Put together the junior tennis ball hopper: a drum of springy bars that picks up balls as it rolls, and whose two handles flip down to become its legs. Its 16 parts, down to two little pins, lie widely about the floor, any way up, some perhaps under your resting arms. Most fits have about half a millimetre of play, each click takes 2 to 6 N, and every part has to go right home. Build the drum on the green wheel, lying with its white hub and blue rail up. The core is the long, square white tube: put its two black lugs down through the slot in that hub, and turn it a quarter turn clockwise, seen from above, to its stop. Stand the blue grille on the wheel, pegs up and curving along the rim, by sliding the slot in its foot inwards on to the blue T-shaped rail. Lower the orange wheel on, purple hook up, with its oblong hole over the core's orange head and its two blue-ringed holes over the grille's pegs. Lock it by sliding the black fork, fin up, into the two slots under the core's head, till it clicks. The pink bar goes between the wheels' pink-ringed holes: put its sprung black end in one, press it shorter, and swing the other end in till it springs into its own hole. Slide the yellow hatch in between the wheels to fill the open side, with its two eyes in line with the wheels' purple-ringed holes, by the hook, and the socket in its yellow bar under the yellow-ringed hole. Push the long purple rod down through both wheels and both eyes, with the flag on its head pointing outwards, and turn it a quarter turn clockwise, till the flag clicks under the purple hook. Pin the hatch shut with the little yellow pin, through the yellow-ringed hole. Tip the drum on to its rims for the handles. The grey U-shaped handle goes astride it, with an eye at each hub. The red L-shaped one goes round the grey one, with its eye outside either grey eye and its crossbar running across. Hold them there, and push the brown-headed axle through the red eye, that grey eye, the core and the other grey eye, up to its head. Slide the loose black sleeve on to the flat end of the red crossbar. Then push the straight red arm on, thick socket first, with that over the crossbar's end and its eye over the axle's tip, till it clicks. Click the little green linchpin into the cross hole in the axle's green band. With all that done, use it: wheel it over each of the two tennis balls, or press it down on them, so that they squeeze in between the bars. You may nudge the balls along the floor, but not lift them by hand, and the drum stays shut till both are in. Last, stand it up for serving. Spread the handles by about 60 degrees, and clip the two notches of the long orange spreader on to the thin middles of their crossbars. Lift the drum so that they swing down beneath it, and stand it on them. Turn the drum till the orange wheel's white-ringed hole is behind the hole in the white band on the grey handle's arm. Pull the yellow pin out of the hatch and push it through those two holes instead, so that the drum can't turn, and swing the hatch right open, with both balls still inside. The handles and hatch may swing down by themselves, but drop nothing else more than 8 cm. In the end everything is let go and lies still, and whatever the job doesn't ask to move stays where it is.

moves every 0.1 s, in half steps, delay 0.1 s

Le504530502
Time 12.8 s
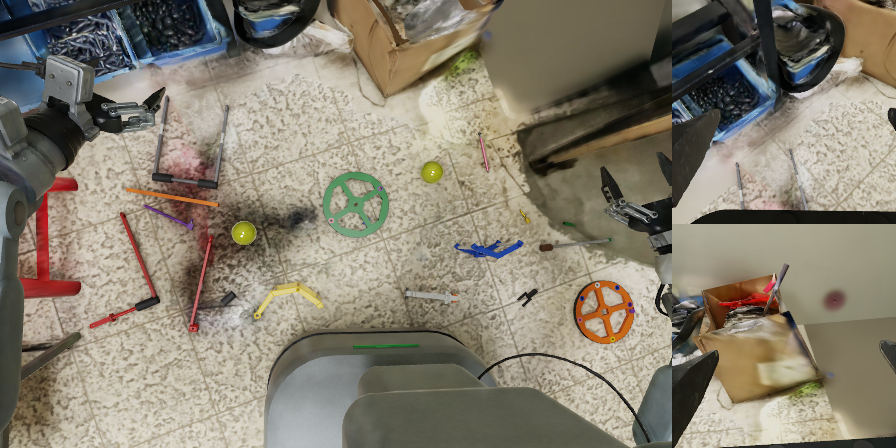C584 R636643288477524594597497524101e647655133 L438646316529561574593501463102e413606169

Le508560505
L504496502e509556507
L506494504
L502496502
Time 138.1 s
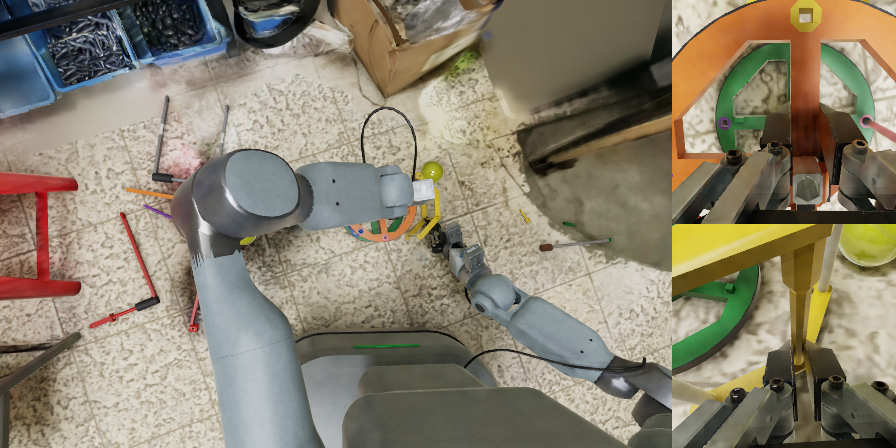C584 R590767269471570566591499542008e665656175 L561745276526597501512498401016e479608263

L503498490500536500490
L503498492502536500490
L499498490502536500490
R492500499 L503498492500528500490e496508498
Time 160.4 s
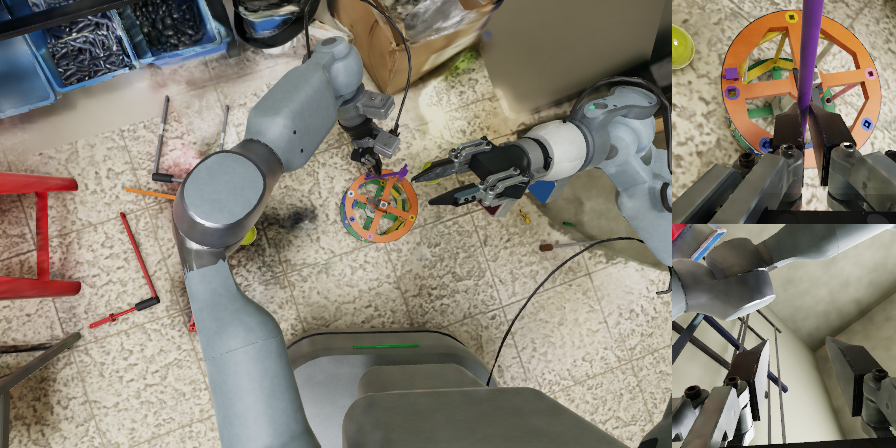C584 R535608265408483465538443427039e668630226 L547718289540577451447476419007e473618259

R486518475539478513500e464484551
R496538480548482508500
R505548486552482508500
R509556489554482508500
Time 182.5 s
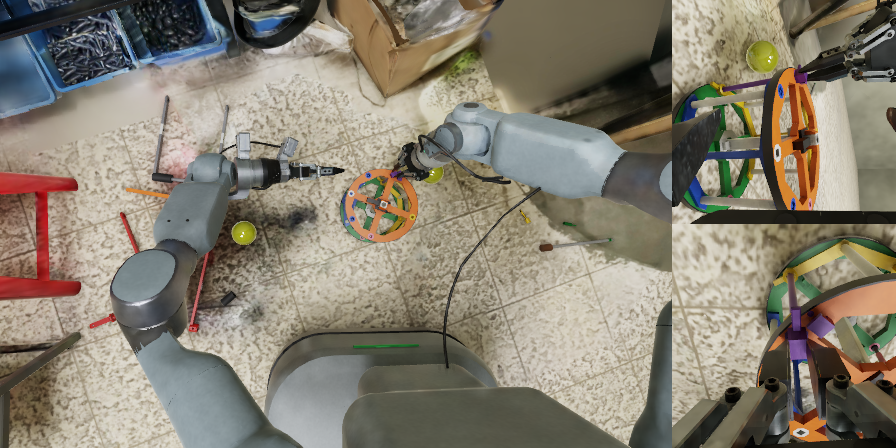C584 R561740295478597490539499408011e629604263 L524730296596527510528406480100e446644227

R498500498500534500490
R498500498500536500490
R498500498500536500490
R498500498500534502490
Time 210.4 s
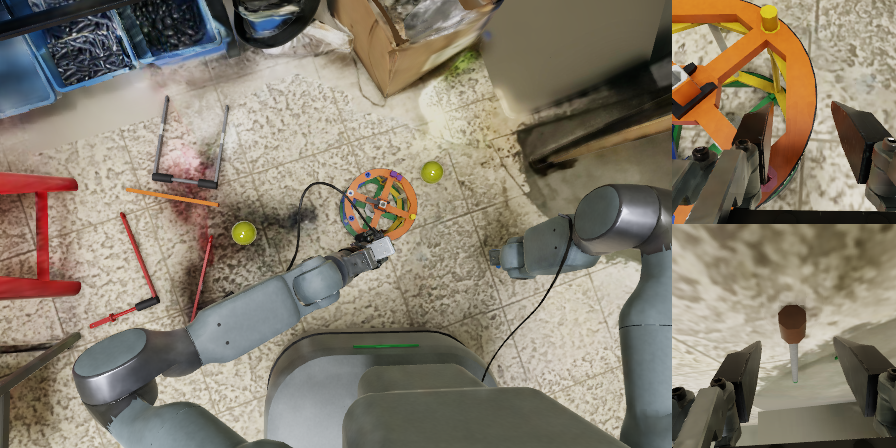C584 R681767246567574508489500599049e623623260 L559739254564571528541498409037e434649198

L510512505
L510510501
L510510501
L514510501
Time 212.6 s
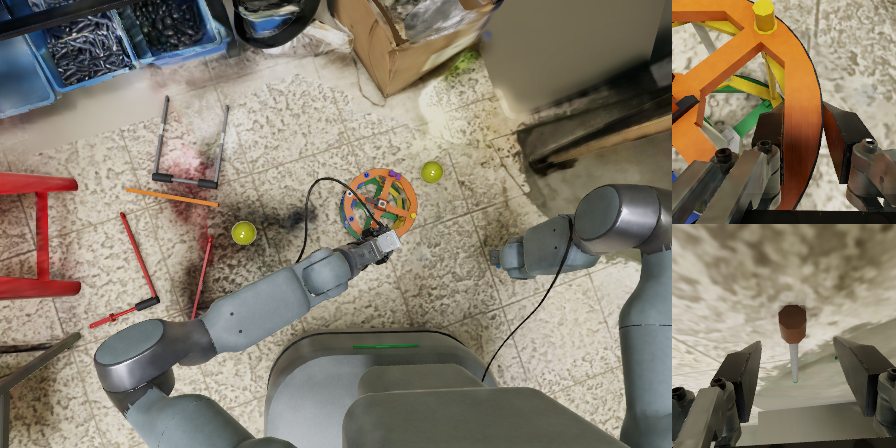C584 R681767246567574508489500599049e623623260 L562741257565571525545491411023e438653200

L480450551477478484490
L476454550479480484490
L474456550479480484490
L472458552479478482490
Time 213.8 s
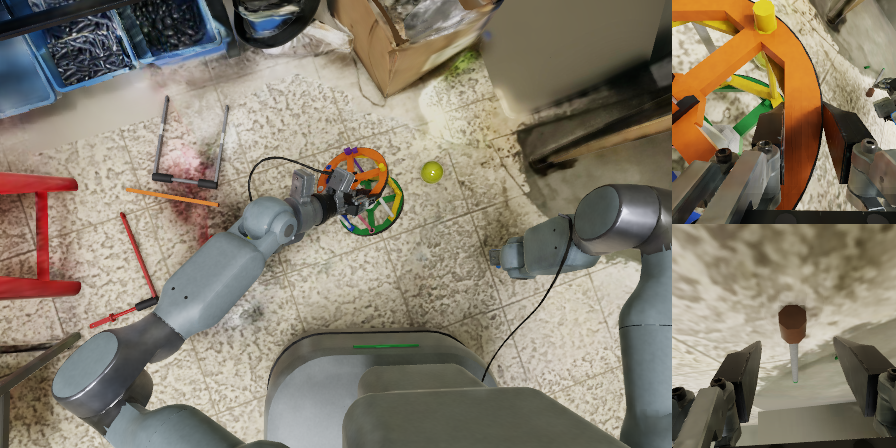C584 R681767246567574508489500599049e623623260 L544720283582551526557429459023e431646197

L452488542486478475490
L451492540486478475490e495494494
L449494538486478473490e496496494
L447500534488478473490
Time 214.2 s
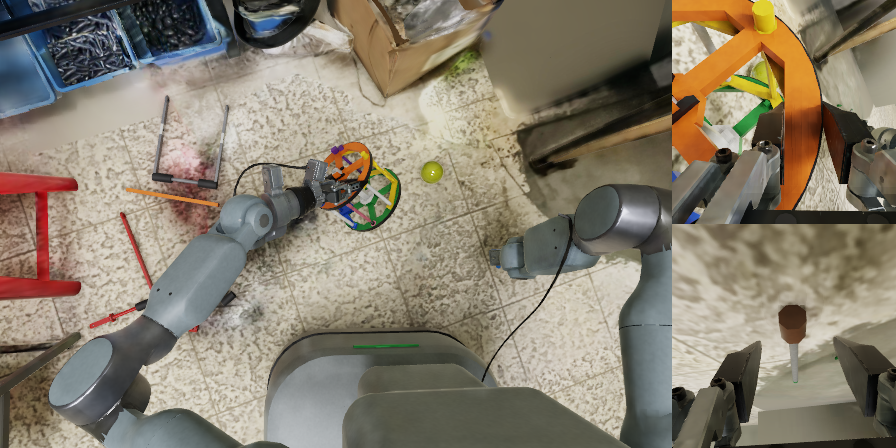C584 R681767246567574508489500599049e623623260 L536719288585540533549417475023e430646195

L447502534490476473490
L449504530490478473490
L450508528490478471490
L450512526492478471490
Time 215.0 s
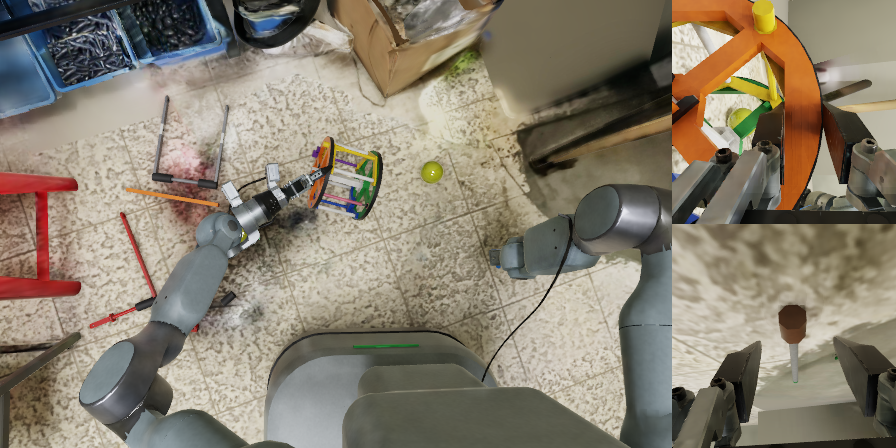C584 R681767246567574508489500599049e623623260 L516725297582511556513401499023e437654191

L471510512499488486490
L475508512499488486490
L479506510501490488490
L483504509501492490490
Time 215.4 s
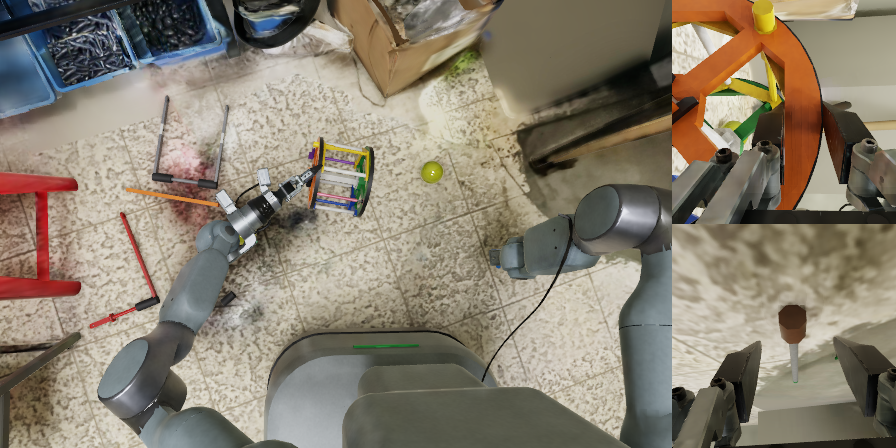C584 R681767246567574508489500599049e623623260 L511728298579504561504400501023e441658191

L483502509501492492490
L483502509501494492490
L487500507501494492490e505502512
L491498509
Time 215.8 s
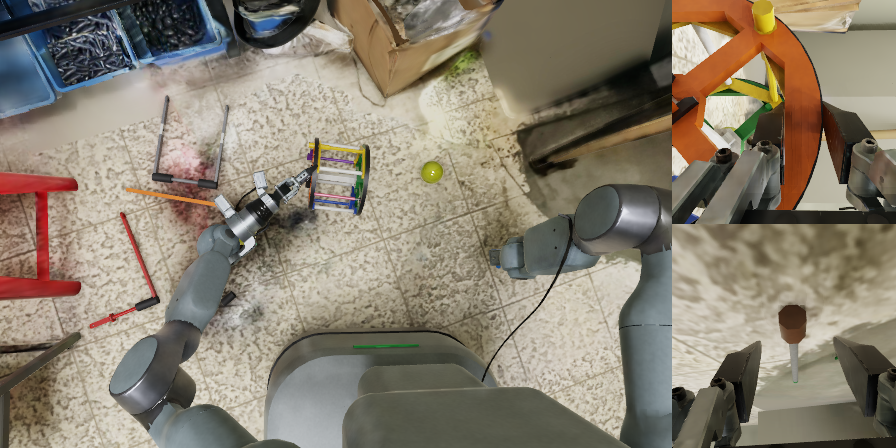C584 R681767246567574508489500599049e623623260 L509730298577501564499400502023e443660191

L498496506
L495496508
L498498506
L500498506
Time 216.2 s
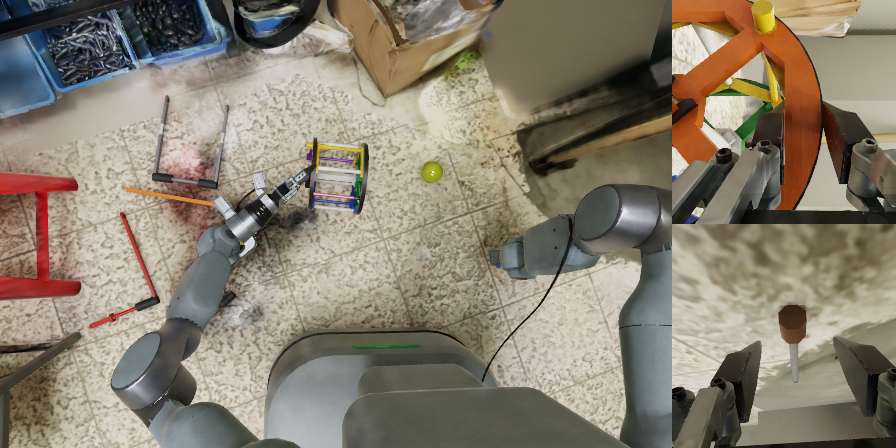C584 R681767246567574508489500599049e623623260 L509730298576500565498400501023e443660192

L500496506
L500496506
L498496506
L498496504
L498498504
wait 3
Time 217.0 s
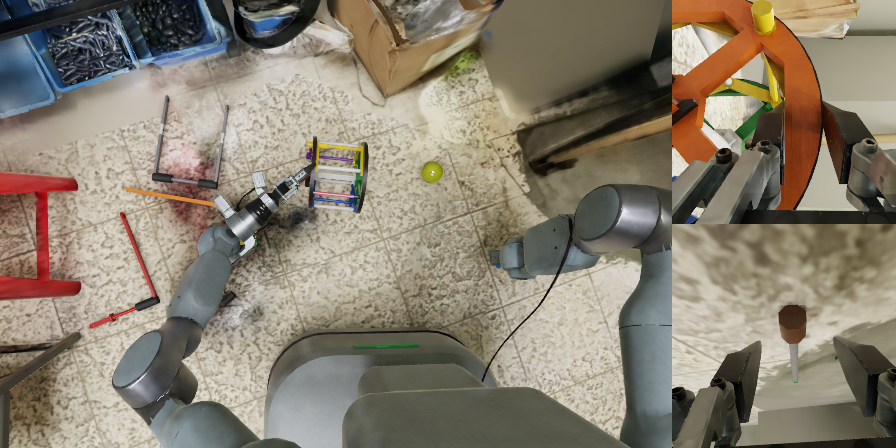C584 R681767246567574508489500599049e623623260 L508730299576499565498400501023e444660193

hold
L500498500500500500514
L500498500500500500513
L500498500500500500512
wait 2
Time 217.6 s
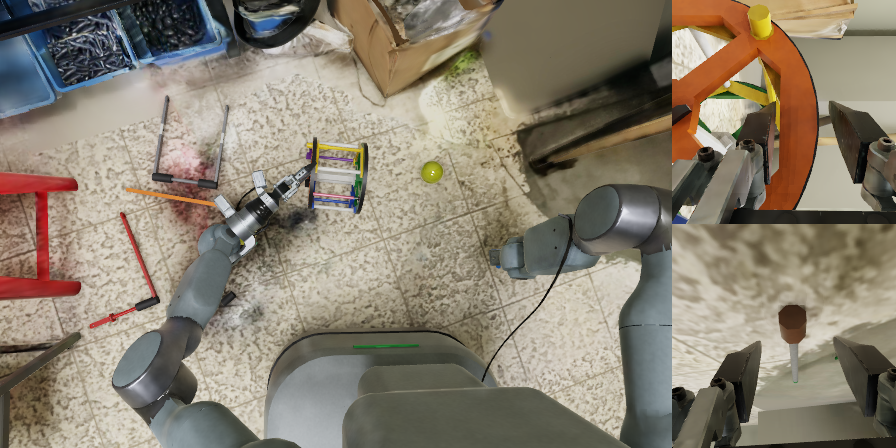C584 R681767246567574508489500599049e623623260 L508730299576499565498400501035e443660193

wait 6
L489502489
L476500478
L468502471
L468500471
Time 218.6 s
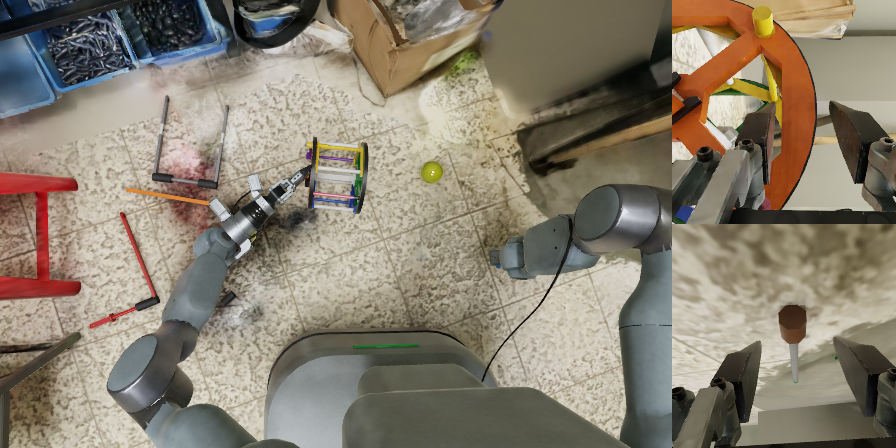C584 R681767246567574508489500599049e623623260 L505730297576499565498400501035e441658191

L449502458493504509515
L424506442488506521515
L405504434483506531510
L409502430479508534500
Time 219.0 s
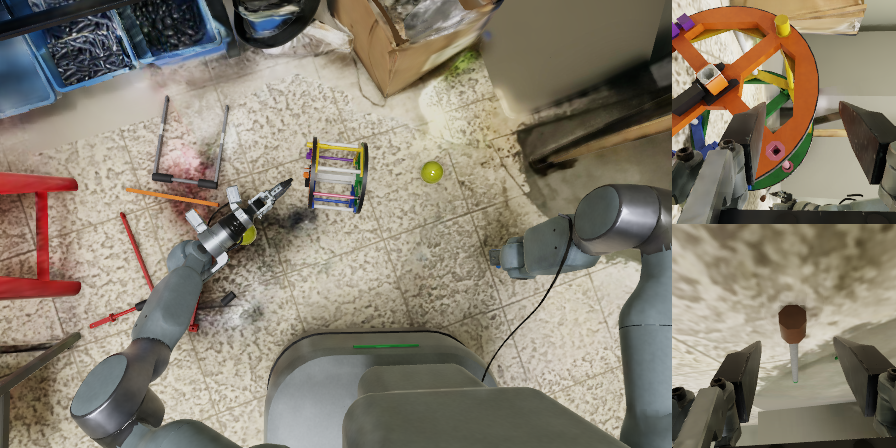C584 R681767246567574508489500599049e623623260 L491732287577512563510401507049e432649185

L409494430477508534500
L409492430477508534500
L412494427477508534500
L410494427477508534500
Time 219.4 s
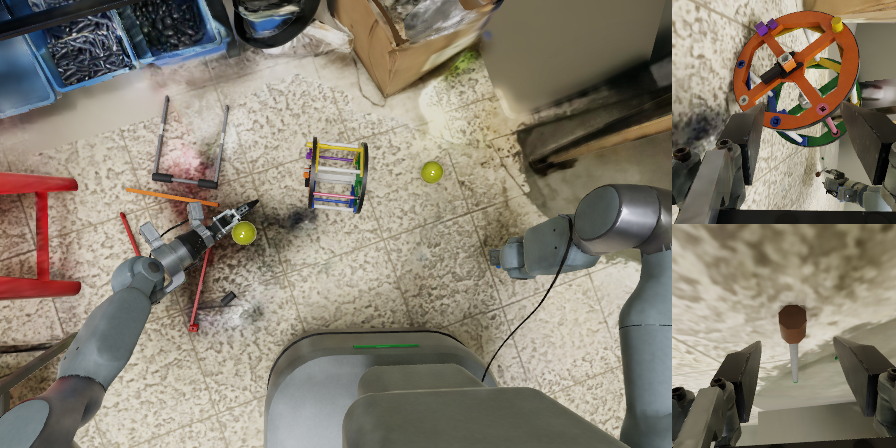C584 R681767246567574508489500599049e623623260 L469732273572543555537410522049e418625179

L408498426477510534500
L406500426477510534500
L404502426477508536500
L404504424475508536500
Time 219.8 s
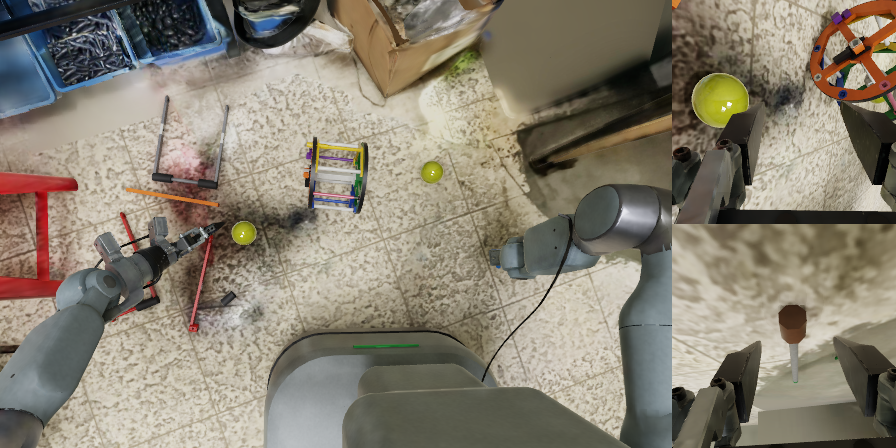C584 R681767246567574508489500599049e623623260 L445732257557572540564431534049e412602178

L408508426475508534500
L405512428477508536500
L405522428477506536500
L407528428477506534500
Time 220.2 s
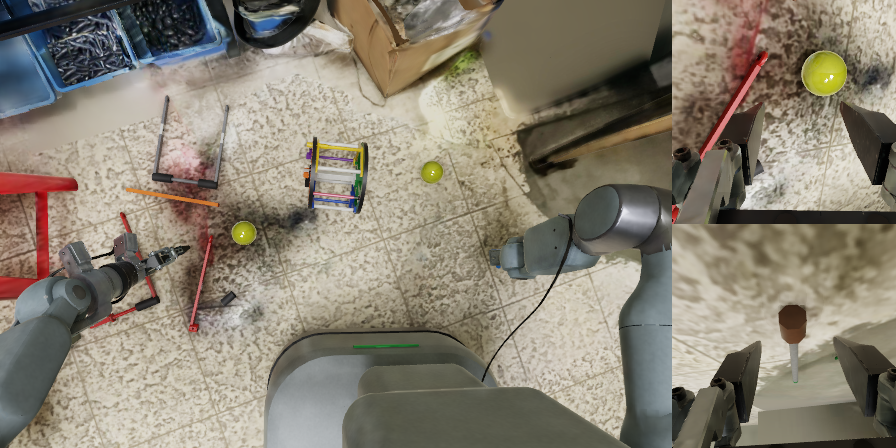C584 R681767246567574508489500599049e623623260 L426734244538589525580454540049e412591178

L415542433479506530500
L417552439482506529500
L422570442482506527500
L426582444482504527500
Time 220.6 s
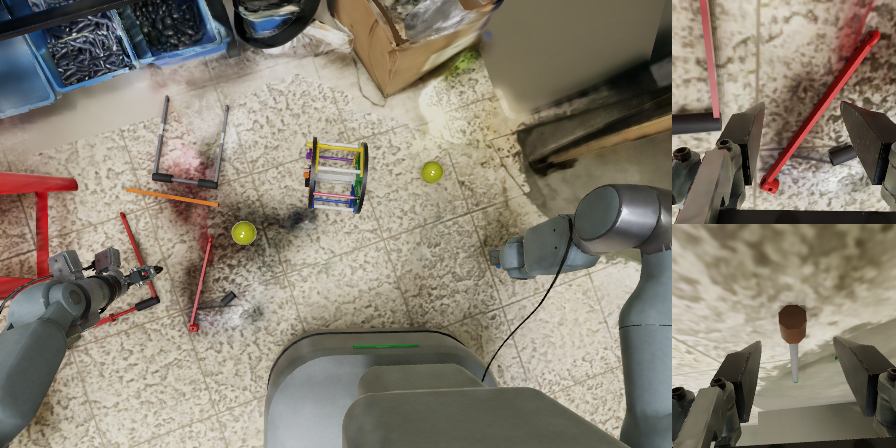C584 R681767246567574508489500599049e623623260 L408743231517598510589480540049e412592178

L437578455484502523500
L447570466488502519500
L469550487495502510500
L492534499
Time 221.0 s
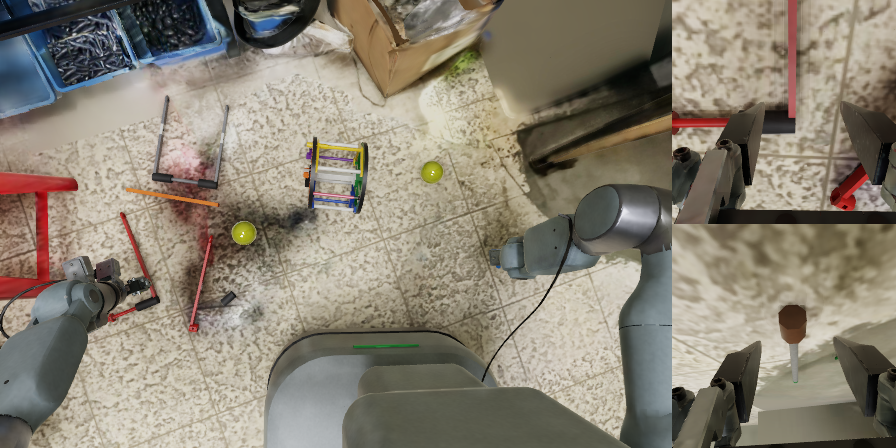C584 R681767246567574508489500599049e623623260 L396759221501600499592499539049e413606178

L498522504
L500520502
L502512502
L502506502
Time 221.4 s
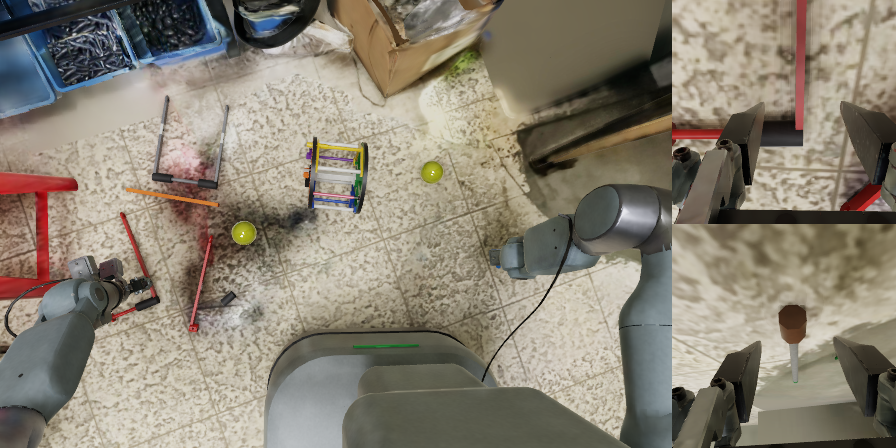C584 R681767246567574508489500599049e623623260 L395763221501600499592499539049e413610178

hold
hold
L504502500
L504502500
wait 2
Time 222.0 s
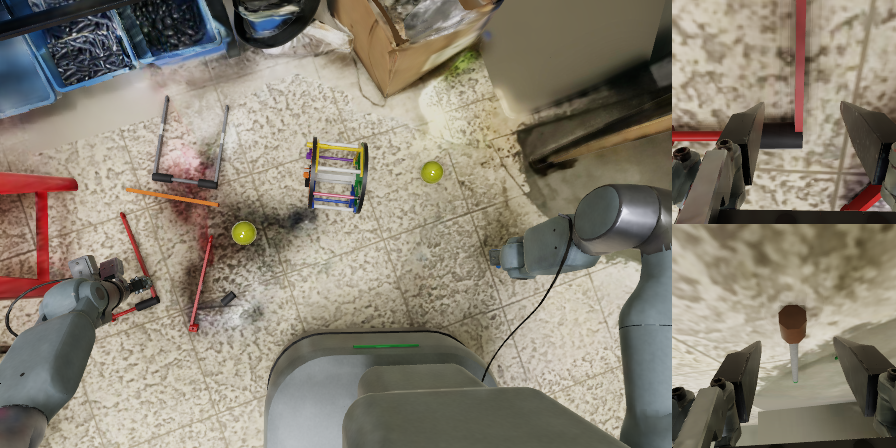C584 R681767246567574508489500599049e623623260 L395763222501600499592499539049e413611178

hold
hold
R514514501500500500484 L500520500500500500469
R526526500500498500484 L500536498500500500469
R530526498500498500489 L502540496500498500479
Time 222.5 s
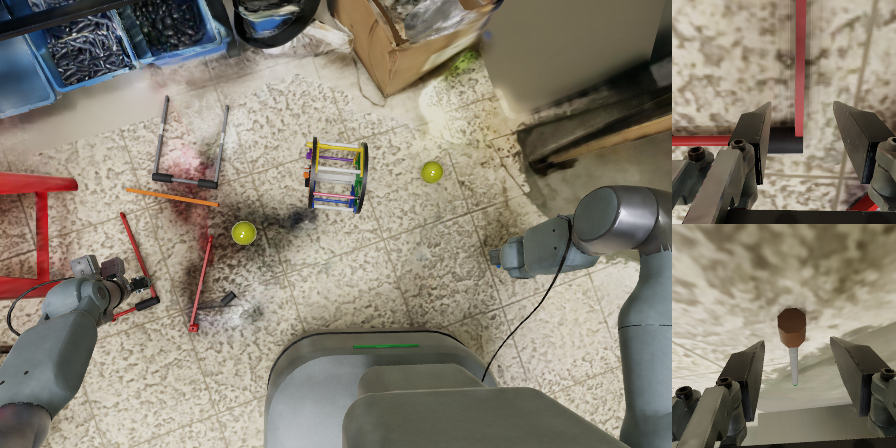C584 R682768247567574508489500599041e623624259 L395766222502600499592499538032e414613178

R522522500 L494530500500498500495
R514514503 L494518502
R512512503 L494514500
R512512501 L496514500
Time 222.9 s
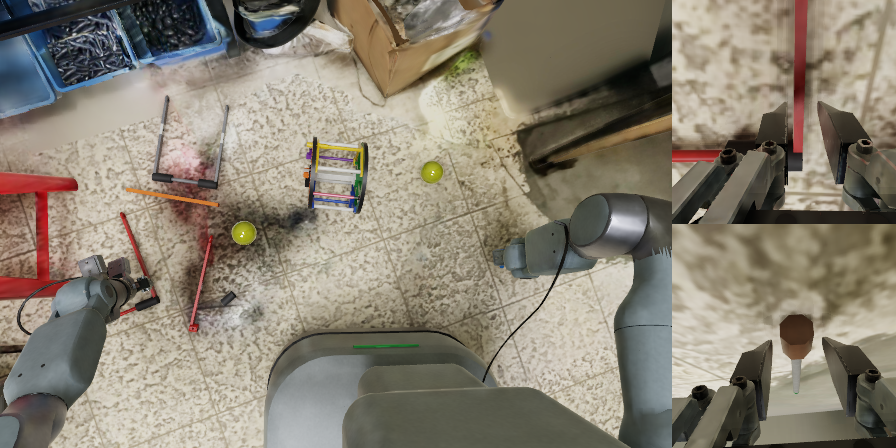C584 R686772247567574508488500599035e624629257 L395772221502600499592498539020e415619178

R512512501 L500516500
R510510501 L498514500
R512510501e515508491 L498514500e503506512
R510510501e517508491 L498512502e501504514
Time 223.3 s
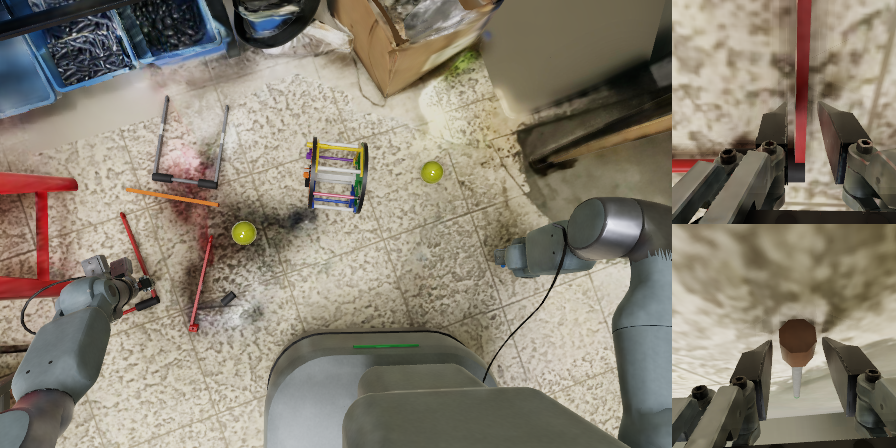C584 R688774247567574508488500599035e625631256 L396775221502600499592498539020e416622179

R504506500500500500466 L496506502500500502481
R498504502500500500466 L498504502500500502481
R498502500500500500478 L498502500500500500490
R498502500500500500479 L500502500502500500494
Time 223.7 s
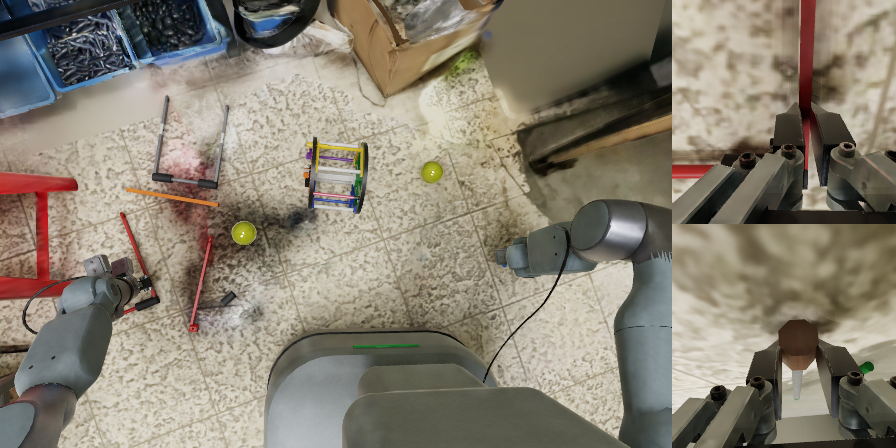C584 R690775247567574508488500599022e627632255 L395776221502600499592499539007e417623180

R498502500500500500479 L500502500500500500494
L500502500500500500494
hold
hold
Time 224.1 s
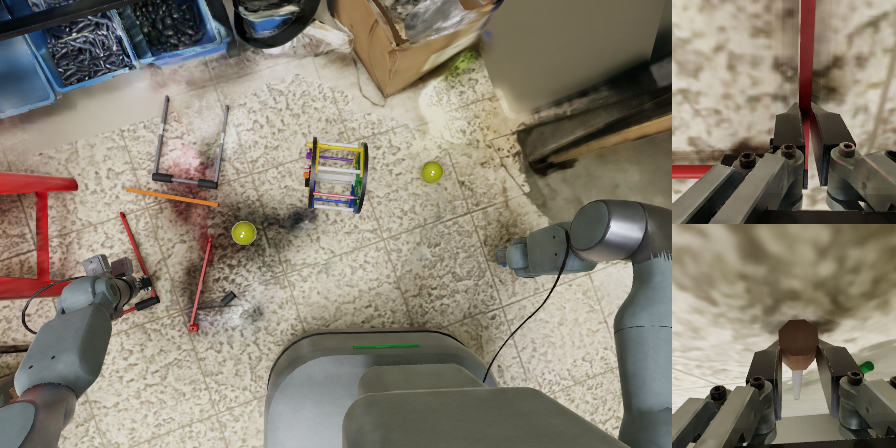C584 R690775247567573508488500599022e627631255 L395776221502600499592499539007e416623180

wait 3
R498488500 L502488500
R498476500 L502476500
R500466500 L498466500
R506462498 L496464502
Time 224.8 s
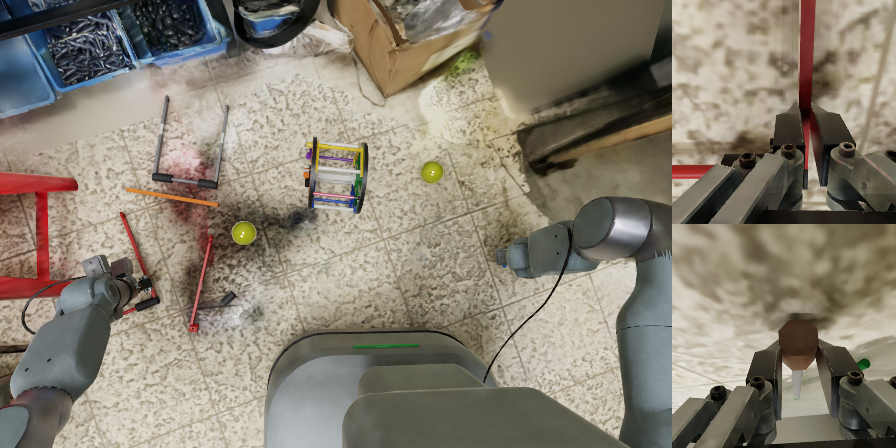C584 R688773247567574508488500599022e627628256 L396773221502600499592499539007e416619180

R493438511492494499490 L521446516504502498494
R478416526486488501490 L544426530506504496494
R460402547480480504490 L571414546509506493494
R452396548475476506490 L588412555511506491494
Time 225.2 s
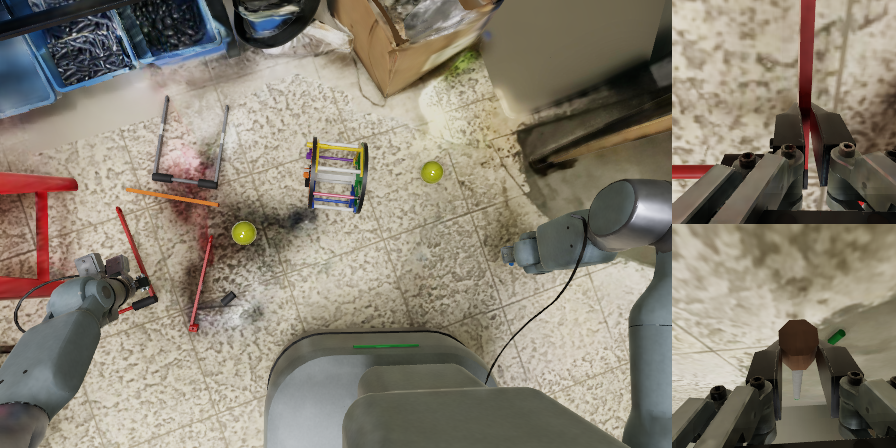C584 R683758252564577507479509597022e623612262 L402759227503600503593496538007e413606179

R454390552476476504490e470374522 L594414556511506491494
R454390552476478502490e479374510 L594416556511508491494
R450394552478480504490 L600426554513508491494
R445396556477476506490 L604438551513508491494
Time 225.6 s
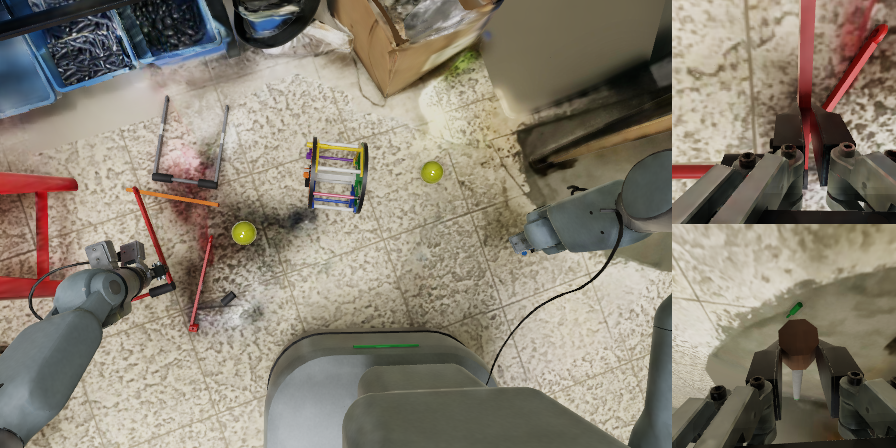C584 R673740261561579503464524590022e615591266 L418744236509599510593489534007e412595178

R451394554476474504490e471386486 L617452544513508491494
R454396552474474504490e488392477 L621456544513508491494
R443416556487468515490 L627466536513510491494
R441426559498460524490 L625472536513510491494
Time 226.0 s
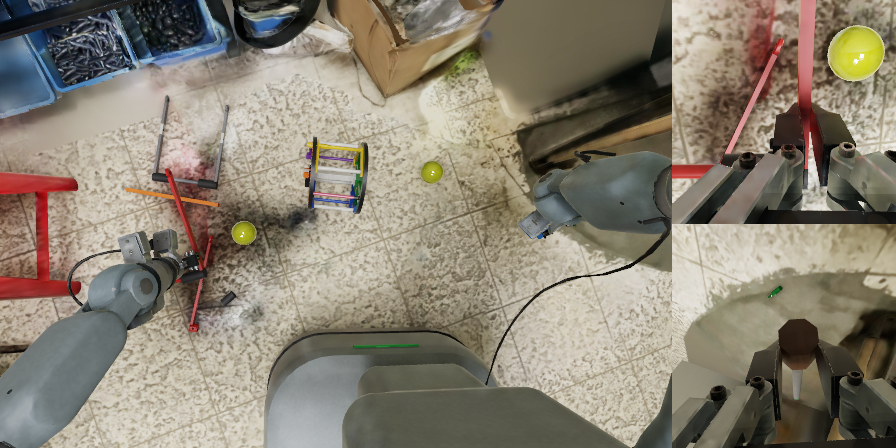C584 R661720272555583501444536575022e609569263 L441735245514597518594481528007e412592178

R446440542498458528490e546406458 L634482527511510491494
R451450538500456528490e570420455 L634488529511508493494
R453474530506460529490 L638492525508510495494
R460490525512462525490 L636492525508512497494
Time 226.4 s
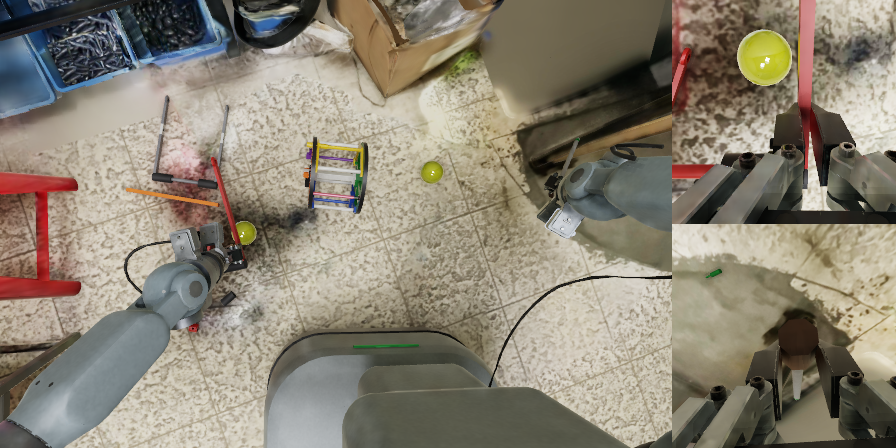C584 R647709285531593518414519547022e618552255 L470733250520595524595475519007e413603179

R477510510518464524490e588498477 L637492523508512499494
R481524507526464524490e614522481 L635494519508512499494
R480536500528466526490 L635498515508512503494e540628507
R480540498526462524490 L630502506505512506494e555640510
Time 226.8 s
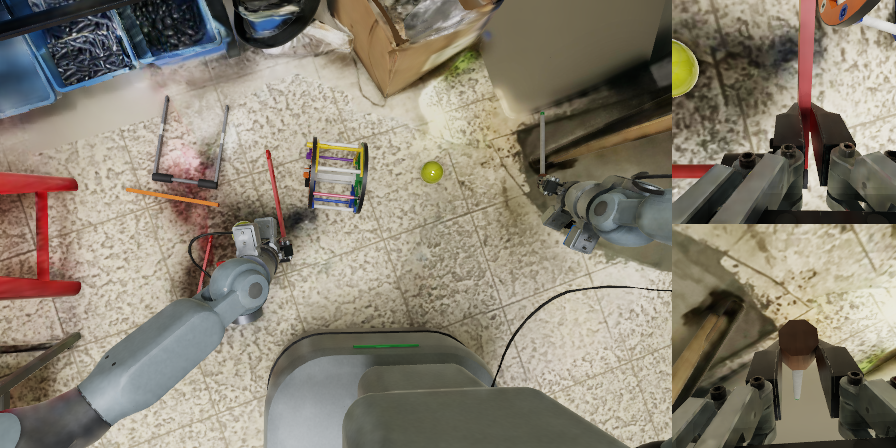C584 R642712288508592538403499524022e633554251 L493733254520594527596476511007e417621182

R486538499528462522490e600572484 L637504497504512506494
R487534507530462521490e609578473 L629506496505514510494
R485526515530464521490 L630506482505514512494
R480520522533460519490 L625506472505512518494
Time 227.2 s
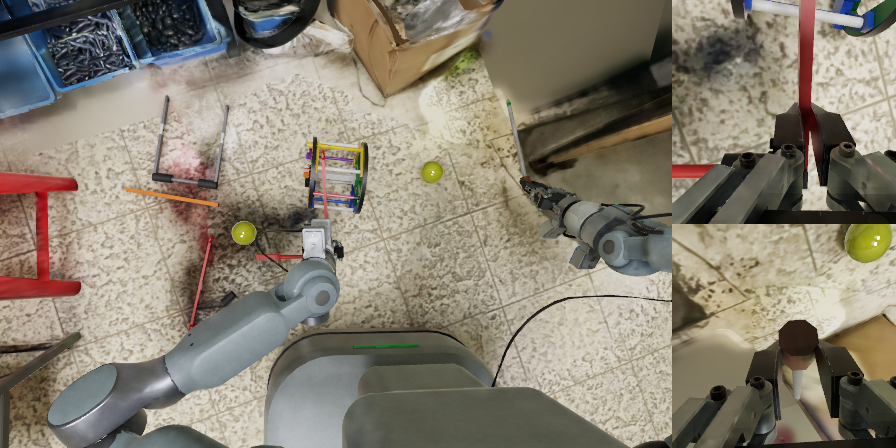C584 R636719289479581555402480491022e651569248 L520735254515594529599484502007e432649187

R482520525533460515490 L623510462504512520494
R484520525533462515490 L624510460504512520494
R485516531533462513490e595598411 L577542470501508512494
R481520531531458509490e564598429 L537570487500504504494
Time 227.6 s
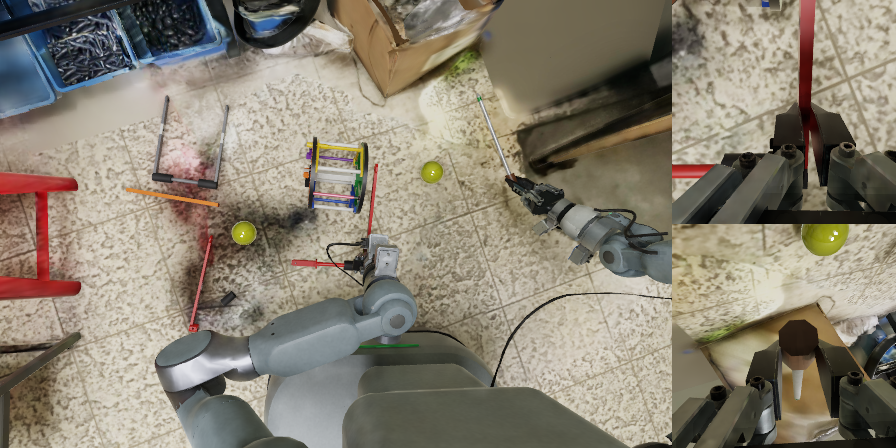C584 R629724292450563559414474455022e668587238 L545737247505595532600497494007e455669193

R482524527528456500490 L492612497499500508494
R482528523527452494490 L498636494
R481534516525452494490e509590469 L487630493e522516474
R487540513525454494490e505600460 L486610495e524516474
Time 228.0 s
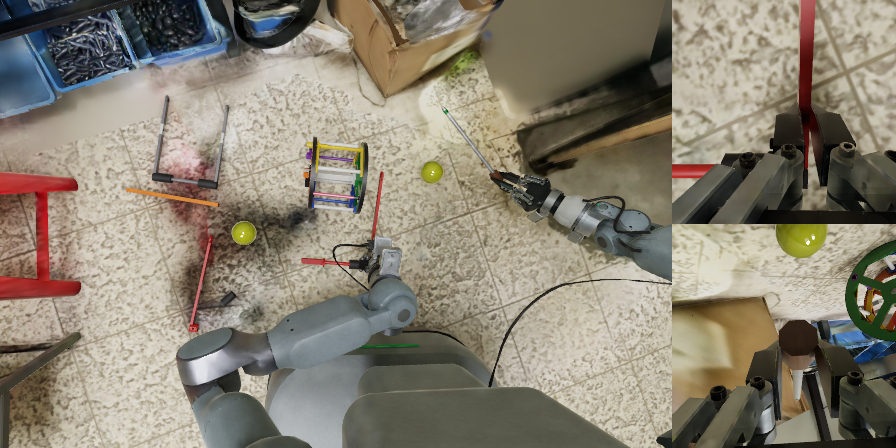C584 R622730294429552547438485423022e675605229 L548759246504594533600498493007e461672192

R496554504513458485490 L491562493
R498564498504458476490 L488520499
R489572485500452472490 L496500502
R492580477500452470490e453542538
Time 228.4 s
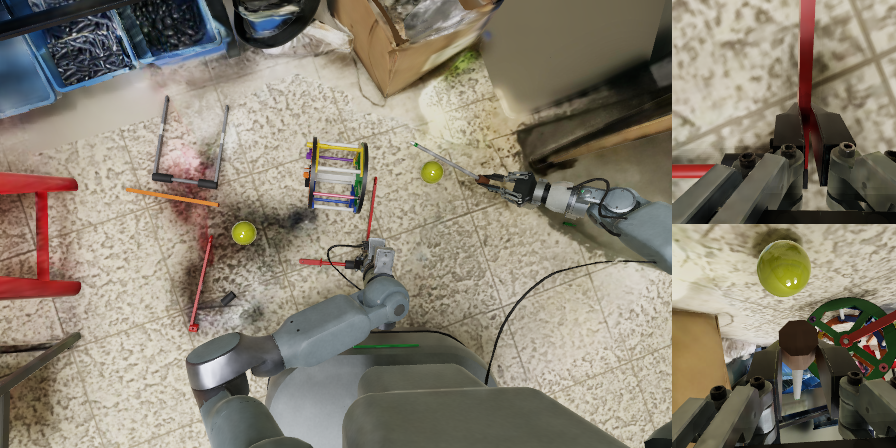C584 R618742292423559524467496406022e671619230 L547769245502595532600500493007e464674189

R492568479500462476490e464538521
R487546493501474484490
R484522499501486492490
R482506503
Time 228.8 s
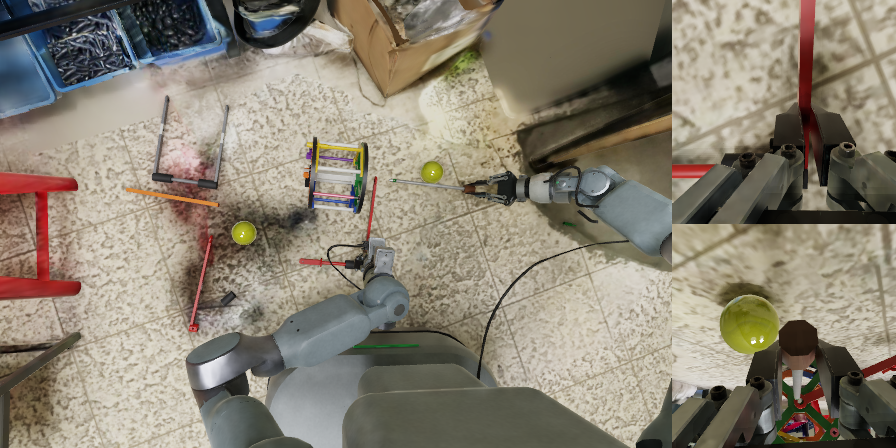C584 R614755288429570504493499400022e663625236 L547769246503595532600500493007e464674189

R488500503
R484496501e511504487
R488496501e513504485
R494494504
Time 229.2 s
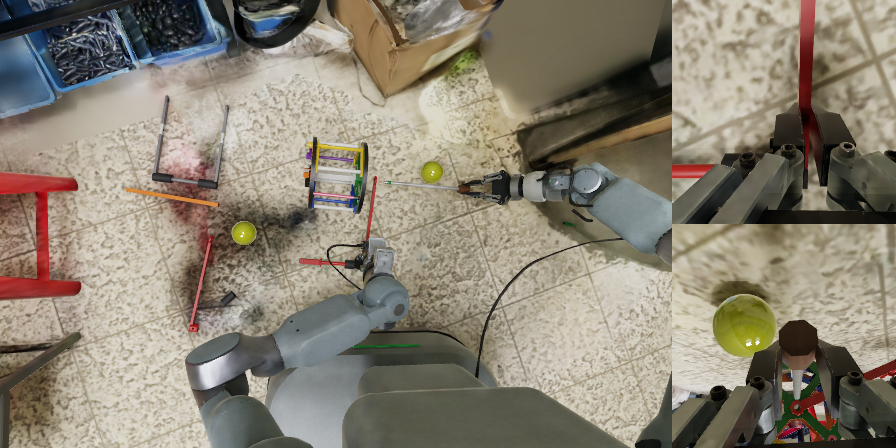C584 R612755289429571505493499400022e663626236 L547769246502595532600500493007e464674189

hold
hold
hold
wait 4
R496500502 L500502502496500502494
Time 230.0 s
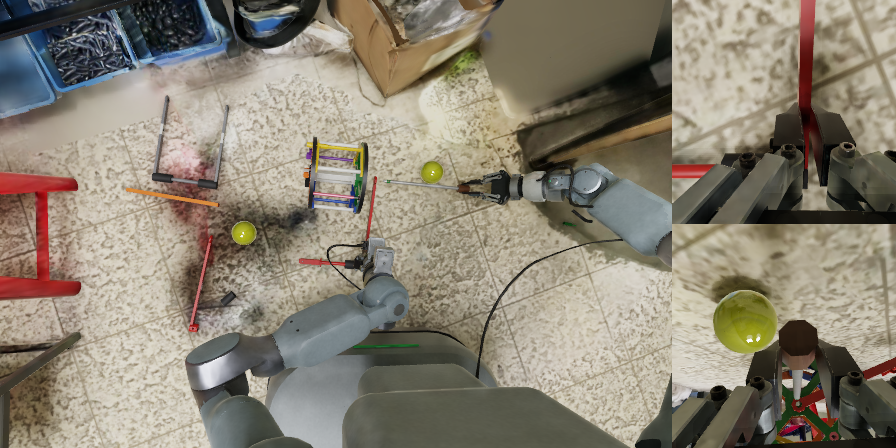C584 R612755288429571505493499400022e663626235 L547769246502595532600500493007e464674189

R490500501 L500506504492500503494
R488500503 L503502508
R484500505 L502500506
R490502505e501512492
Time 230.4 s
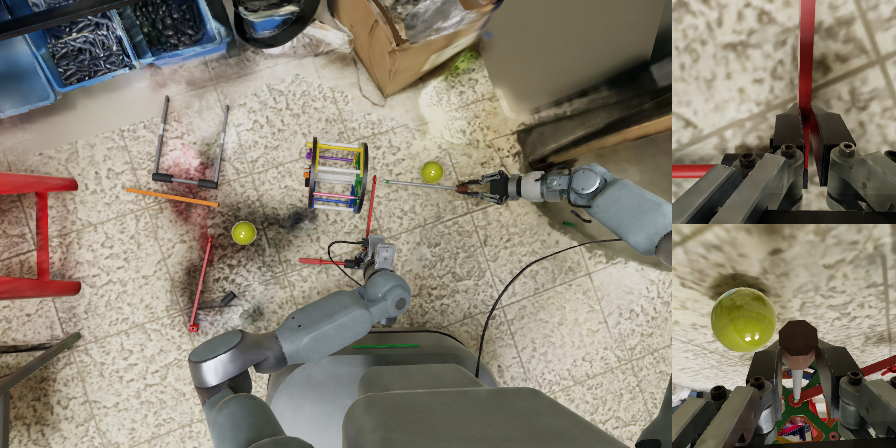C584 R611755288429571505493499400022e663626235 L546770246501596529600501493007e465674190

R494500504e503512490
R500498504
hold
hold
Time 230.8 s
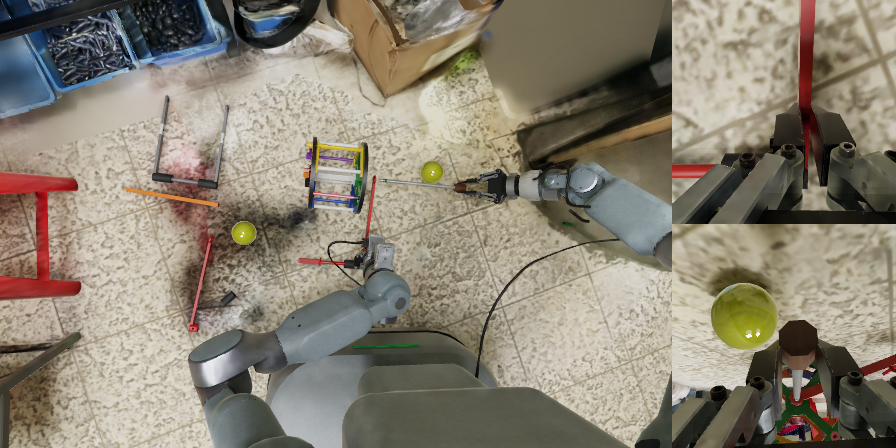C584 R610755289429570505493499400022e663627234 L546770246501596528600501493007e466674190

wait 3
R494502500
R490502501
R486500501
R484500501500500502490
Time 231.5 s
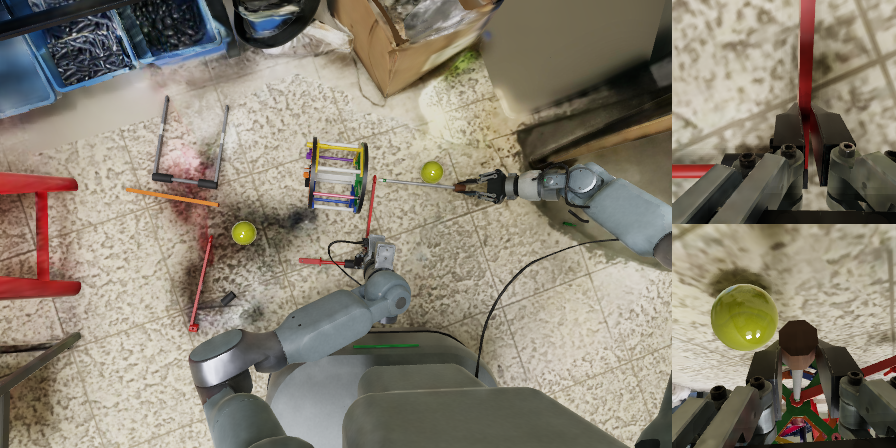C584 R609755289429571505493499400022e663627234 L547770246501596528600501493007e466674191

R484500501e501514490
R486498503e503514488
R488498505
R488498503
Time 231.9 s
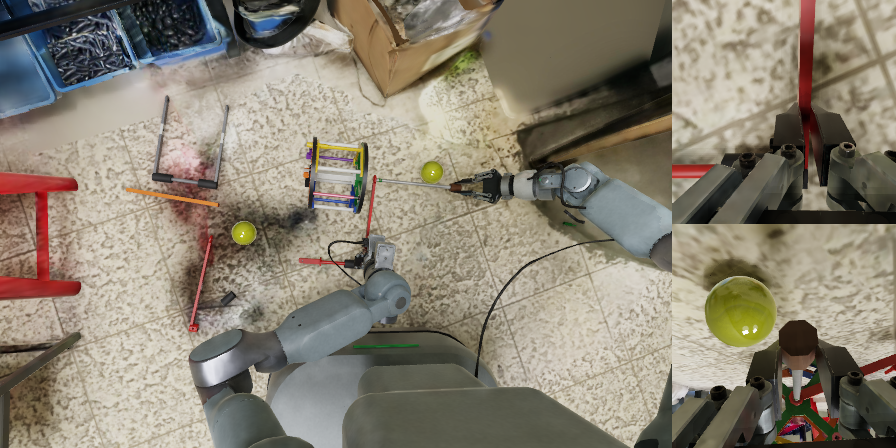C584 R606755289429570505493499400022e664629233 L547770246501596528600501493007e466674191

R486500501
R484500501
R484500501e498512494
R484498503e501514492
